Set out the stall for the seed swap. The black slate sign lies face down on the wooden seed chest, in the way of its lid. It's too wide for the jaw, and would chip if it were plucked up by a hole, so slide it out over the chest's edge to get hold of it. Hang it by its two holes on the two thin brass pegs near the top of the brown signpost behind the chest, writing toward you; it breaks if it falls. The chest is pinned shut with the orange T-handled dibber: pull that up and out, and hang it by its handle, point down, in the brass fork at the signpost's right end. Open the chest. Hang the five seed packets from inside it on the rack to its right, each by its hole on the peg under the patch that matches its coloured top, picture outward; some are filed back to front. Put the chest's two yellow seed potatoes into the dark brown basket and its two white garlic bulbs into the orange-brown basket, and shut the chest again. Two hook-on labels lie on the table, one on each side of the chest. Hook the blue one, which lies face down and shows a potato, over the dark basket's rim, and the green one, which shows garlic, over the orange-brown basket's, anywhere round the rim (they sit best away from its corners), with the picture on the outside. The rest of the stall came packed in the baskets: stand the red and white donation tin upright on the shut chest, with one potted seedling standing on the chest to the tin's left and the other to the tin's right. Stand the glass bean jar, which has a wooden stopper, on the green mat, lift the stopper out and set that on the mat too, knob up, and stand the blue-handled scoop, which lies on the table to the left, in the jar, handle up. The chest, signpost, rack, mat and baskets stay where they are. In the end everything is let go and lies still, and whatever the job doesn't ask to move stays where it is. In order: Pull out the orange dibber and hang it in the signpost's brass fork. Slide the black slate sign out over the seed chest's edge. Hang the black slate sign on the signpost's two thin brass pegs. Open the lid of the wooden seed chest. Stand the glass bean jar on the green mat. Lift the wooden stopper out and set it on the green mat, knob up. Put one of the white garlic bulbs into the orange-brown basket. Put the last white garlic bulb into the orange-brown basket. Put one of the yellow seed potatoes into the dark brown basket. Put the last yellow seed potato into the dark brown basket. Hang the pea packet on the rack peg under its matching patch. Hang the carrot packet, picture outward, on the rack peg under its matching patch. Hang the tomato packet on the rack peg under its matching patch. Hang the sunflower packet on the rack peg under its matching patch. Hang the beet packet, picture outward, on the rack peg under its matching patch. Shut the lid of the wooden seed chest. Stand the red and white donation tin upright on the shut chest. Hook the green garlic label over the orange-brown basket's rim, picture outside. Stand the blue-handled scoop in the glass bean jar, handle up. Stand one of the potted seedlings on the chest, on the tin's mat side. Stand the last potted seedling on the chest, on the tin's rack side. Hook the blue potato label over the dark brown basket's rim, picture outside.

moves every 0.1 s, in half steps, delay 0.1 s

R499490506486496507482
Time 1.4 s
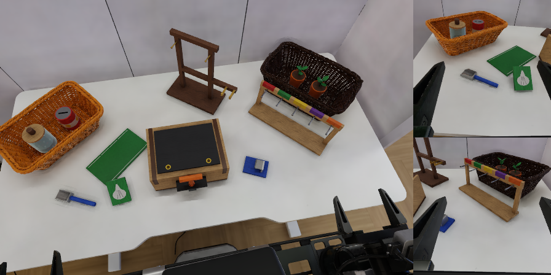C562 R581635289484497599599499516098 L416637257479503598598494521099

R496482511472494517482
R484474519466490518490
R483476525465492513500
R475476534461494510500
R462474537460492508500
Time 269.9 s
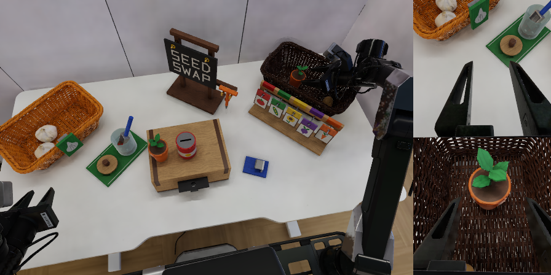C562 R584667399436557552563500577066 L412636290485553584598499517040

R477526514
R483518513
R487510512
R490508510
R488510510
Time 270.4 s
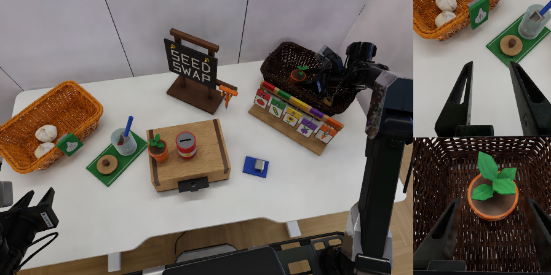C562 R580672401436557552563501577066 L412636290485553584598499517040

R488512510
R488512510
R493506507
R497502504
hold
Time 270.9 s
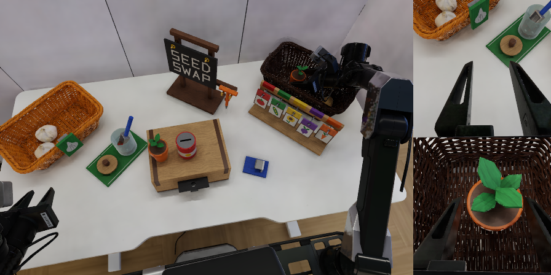C562 R578674402436557551563501578066 L412636290485553584598499517040

hold
hold
R499500504502502500460
R500500502502500500460
R498502498500500500460
R498502498500500500460
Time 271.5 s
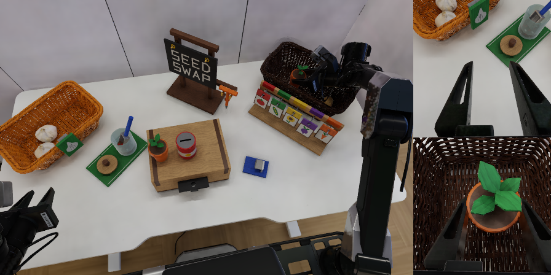C562 R578674403436556553564500577050 L412636290485553584598499517040

R498502498500500500460
R498502500498500500460
R498462500
R498424498
R486398489
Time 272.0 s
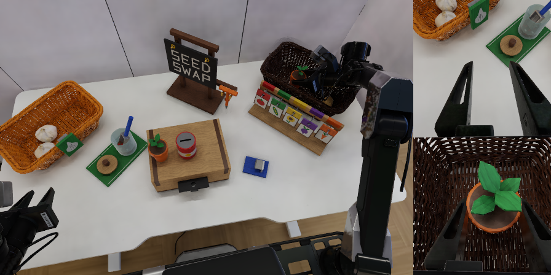C562 R578673402436559550564503577050 L412636290485553584598499517040

R471378480510498500490
R448386455508494500490
R437406440504494501490
R437434440
R445452448504496501490
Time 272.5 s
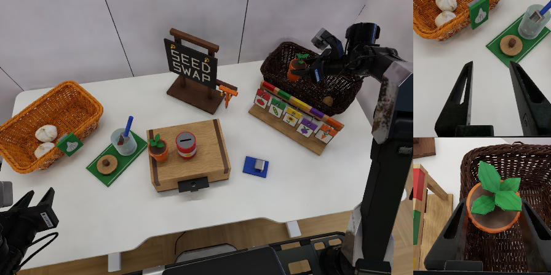C562 R568650393435558550562502579050 L412636290485553584598499517040

R449464449
R468476467502496500490
R464476466
R455480458502496500490
R448476446
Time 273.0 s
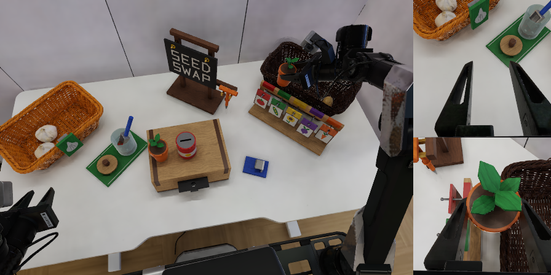C562 R557645382434558548560502580050 L412636290485553584598499517040

R460478465504496501490
R462484466506496499490
R457488459
R446486446502496500490
R459484463504494501490
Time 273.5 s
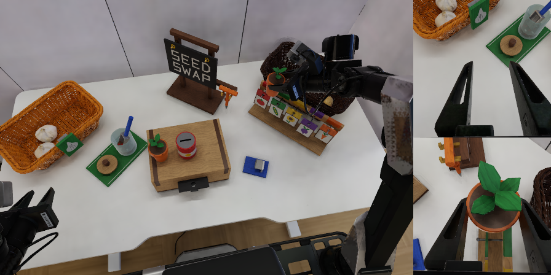C562 R546644371434559546558502581050 L412636290485553584598499517040

R464488466
R457490461504498501490
R443490448
R458488465504496503490
R462490464504496503490
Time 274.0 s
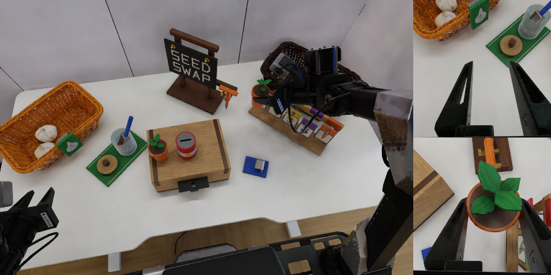C562 R535643361432559544556502583050 L412636290485553584598499517040

R457492459
R444492446504494501490
R461490463504494501490
R462492466
R457494463504498503490
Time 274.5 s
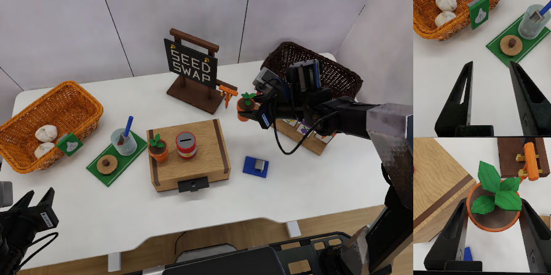C562 R525644351431559543554502584050 L412636290485553584598499517040

R441494447504492503490
R460494465504494501490
R462496466504496501490
R457500461
R448502453504496503490
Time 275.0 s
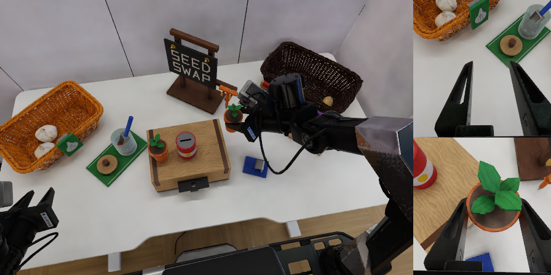C562 R516645342431559542553501585050 L412636290485553584598499517040

R461500463504494503490
R472506476
R478512485
R484516489
R486514489
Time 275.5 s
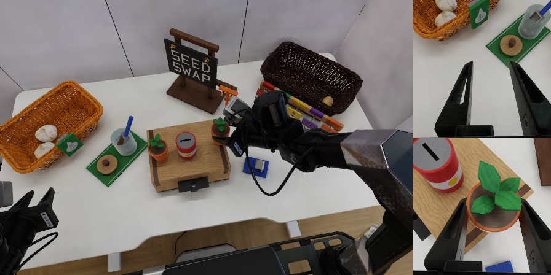C562 R508648334430558541551501586050 L412636290485553584598499517040

R487512491
R489508496
R489504496
R491506496
R491506496
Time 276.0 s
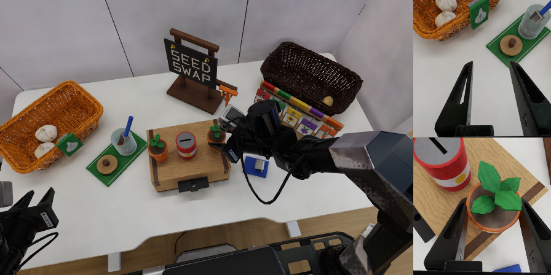C562 R505651332430558541551501586050 L412636290485553584598499517040

R492504498
R494500501
R498498502
R498498500
hold
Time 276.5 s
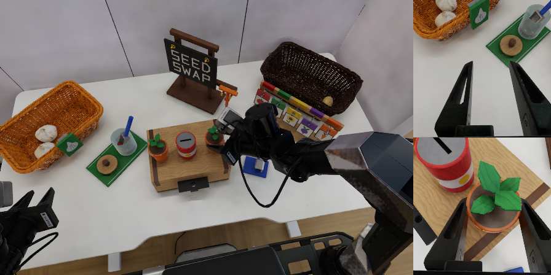C562 R504652331429557541551500586050 L412636290485553584598499517040

R498498500500498502523
R500498502500498502523
R500500502500500500519
hold
hold
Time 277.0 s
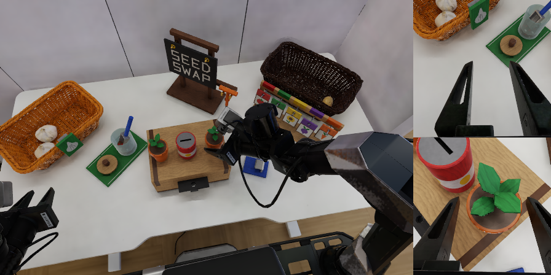C562 R504652331429557541550501586071 L412636290485553584598499517040

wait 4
R523484488
R546470475500498500500
R543468478
R548492485499496496500
R560520484496490489500
